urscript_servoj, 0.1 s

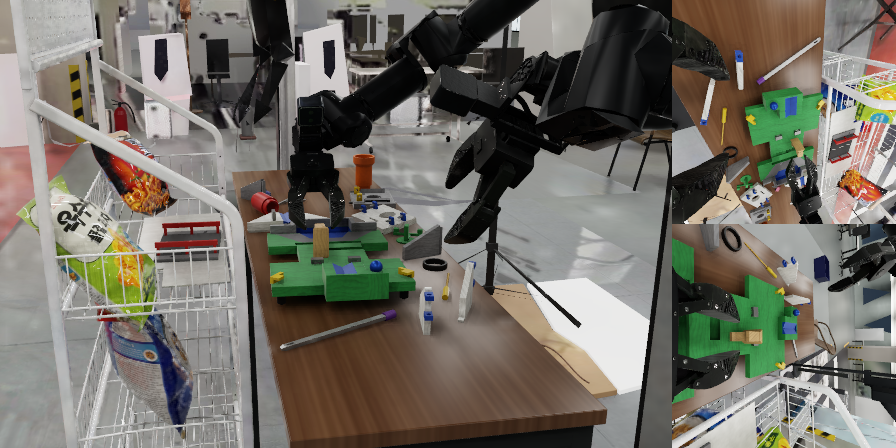R joints -42 -42 63 -62 -36 -13 57, 481 -109 86, 9 89 -44, 99 -11 0, 41. L joints 0 50 -1 -121 114 68 36, 357 153 162, 31 -56 -77, -28 -82 49, 92. Camera 698 1046 438, -20 -94 -29, -98 21 0
servoj([-0.7404, -0.7294, 1.1056, -1.0736, -0.6283, -0.2321, 0.9990]) # right
rq_move(141) # right
servoj([-0.0073, 0.8762, -0.0221, -2.1099, 1.9972, 1.1798, 0.6223]) # left
rq_move(0) # left

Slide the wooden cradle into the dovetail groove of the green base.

servoj([-0.7399, -0.7258, 1.1077, -1.0682, -0.6253, -0.2331, 1.0004]) # right
rq_move(145) # right
